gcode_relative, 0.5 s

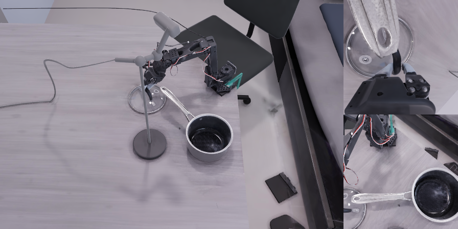R 262 -128 68, 46 -23 -86, 87 -7 48, 13. Camera 653 504 930, -37 -45 -81, -77 64 0

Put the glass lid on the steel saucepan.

G91 G1 X-26.3 Y-29.2 Z68.7 A0.7 B2.0 C-5.4 S0.0
